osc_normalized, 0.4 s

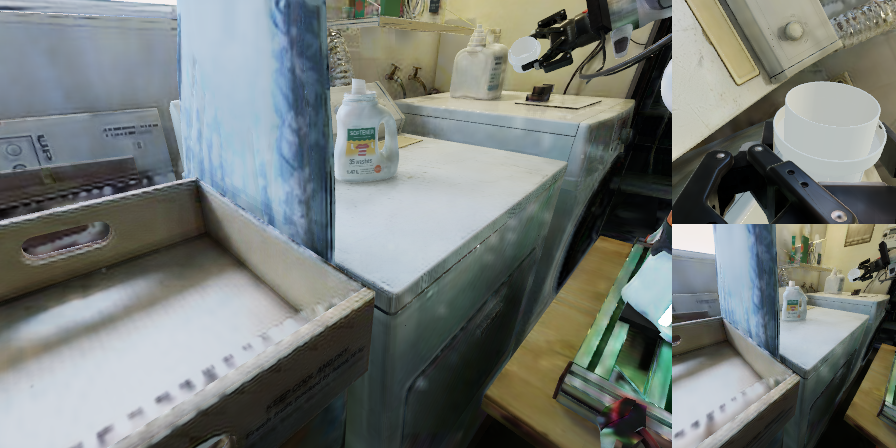R 443 -354 243, 90 18 -41, 44 -49 75, 73. Camera 60 645 258, 67 -59 -46, -67 -74 -2

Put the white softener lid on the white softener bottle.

[0.079, 0.299, 0.096, -0.316, -0.067, 0.321, 0.25]
